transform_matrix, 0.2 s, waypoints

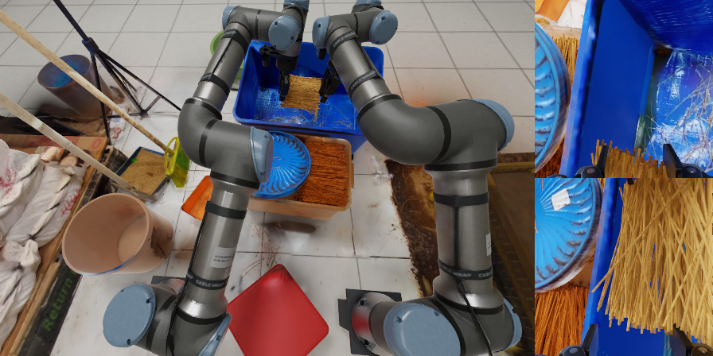R 758 -159 374, -36 31 -88, 93 4 -36, 63. L 774 2 368, -16 11 -98, 98 9 -15, 50. Camera 71 -3 1015, 44 5 -89, 6 -100 -3
right matrix: 0.075 0.932 -0.356 0.758 0.951 0.040 0.306 -0.159 0.300 -0.361 -0.883 0.374; gripper: 0.063
left matrix: -0.069 0.984 -0.164 0.774 0.990 0.088 0.111 0.002 0.123 -0.155 -0.980 0.368; gripper: 0.050

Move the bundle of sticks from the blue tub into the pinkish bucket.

right matrix: 0.064 0.932 -0.357 0.749 0.954 0.048 0.296 -0.146 0.293 -0.359 -0.886 0.376; gripper: 0.064
left matrix: -0.062 0.985 -0.163 0.764 0.991 0.081 0.108 0.004 0.120 -0.154 -0.981 0.369; gripper: 0.049
